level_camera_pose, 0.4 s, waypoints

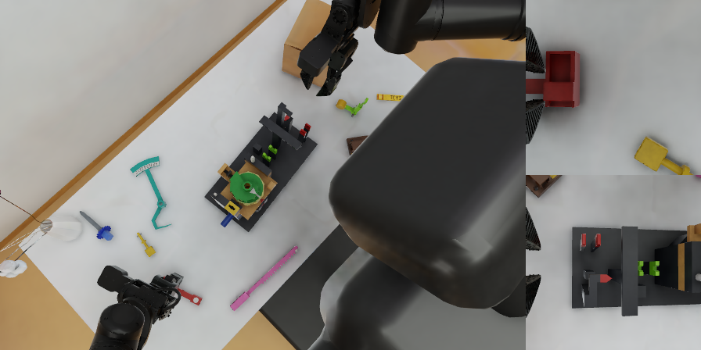R 123 819 376, -15 97 -21, -79 1 61, 24. L -240 1035 -105, 0 100 0, 42 0 91, 26. Camera 1049, 0 98 20, 100 0 0
R531705344485597479421501561024 L440759224500600500542500591026

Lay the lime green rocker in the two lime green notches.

R531705344485597479421501561025 L440758224500600500543500591022
